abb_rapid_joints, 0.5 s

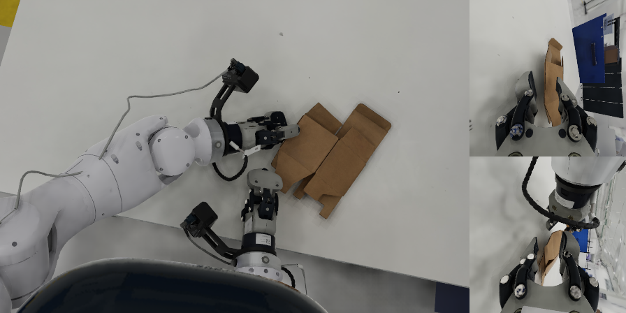R joints -85 -82 44 -83 -158 16 37, 393 -38 57, 95 7 -29, 30 -23 93, 40. L joints 28 -82 2 -39 -26 -26 -13, 496 -79 47, 35 -85 -39, -31 -49 81, 34. Camera 213 -16 1065, 21 3 -98, 13 -99 0
T_ROB_R: MoveAbsJ [-85.1,-81.6,44.3,-83.4,-157.5,16.1,37.0], vmax, fine, tool0;
T_ROB_R: g_MoveTo 40.3;
T_ROB_L: MoveAbsJ [28.1,-82.0,1.9,-38.6,-26.1,-25.9,-13.3], vmax, fine, tool0;
T_ROB_L: g_MoveTo 34.2;

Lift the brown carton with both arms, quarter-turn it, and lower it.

T_ROB_R: MoveAbsJ [-82.7,-80.6,42.4,-80.5,-154.9,18.5,37.3], vmax, fine, tool0;
T_ROB_R: g_MoveTo 39.7;
T_ROB_L: MoveAbsJ [28.2,-88.1,1.5,-30.0,-26.6,-28.0,-14.9], vmax, fine, tool0;
T_ROB_L: g_MoveTo 11.5;
